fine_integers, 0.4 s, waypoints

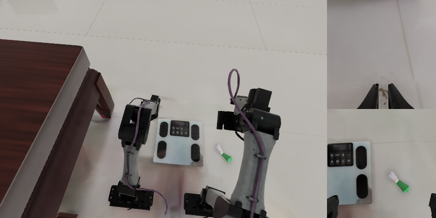R 273 -215 318, 48 1 -88, -2 -100 -1, 90. L 379 235 28, 7 66 -75, 99 -11 -1, 9. Camera -85 36 931, 54 3 -84, 9 -100 2
27290,-21475,31811,-30335,289,-7760,8960,37914,23524,2819,-19149,-17055,-7092,938

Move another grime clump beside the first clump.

27291,-21458,31819,-30331,277,-7764,8960,48484,16495,5162,-22781,-13444,-8814,584
